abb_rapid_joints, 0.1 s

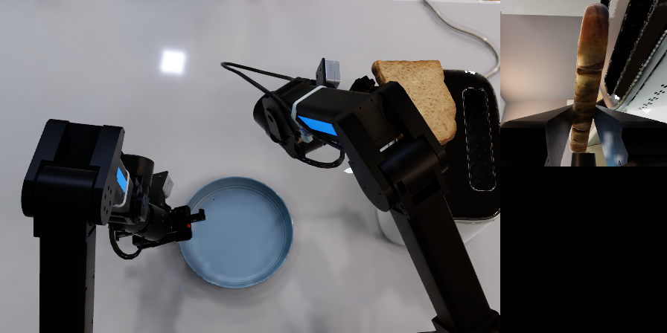R joints 30 136 86 -60 78 24, 409 -251 238, 36 -91 -18, -6 17 -98, 22. L joints -13 140 54 2 25 -12, 285 121 29, -3 -40 -92, 6 91 -40, 31. Camera -26 41 1170, 35 -5 -94, -15 -99 0
T_ROB_R: MoveAbsJ [29.9,136.0,86.2,-60.0,78.2,24.3], vmax, fine, tool0;
T_ROB_R: g_MoveTo 22.0;
T_ROB_L: MoveAbsJ [-13.3,140.2,53.8,2.4,24.7,-12.1], vmax, fine, tool0;
T_ROB_L: g_MoveTo 31.5;

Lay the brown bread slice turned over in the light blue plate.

T_ROB_R: MoveAbsJ [32.7,130.2,87.2,-61.7,71.5,24.3], vmax, fine, tool0;
T_ROB_R: g_MoveTo 16.8;
T_ROB_L: g_MoveTo 31.7;
